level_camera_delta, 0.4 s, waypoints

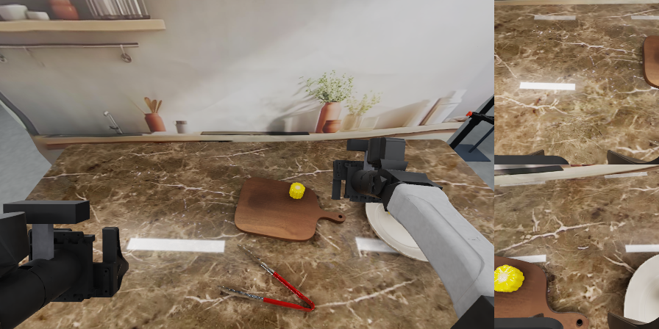R 284 514 367, 7 73 68, 100 -1 -9, 74. L -258 421 138, 0 71 70, 100 0 0, 74. Camera 625, 0 73 69, 100 0 0

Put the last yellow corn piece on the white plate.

R399505515495483501500 L500500500500500500501
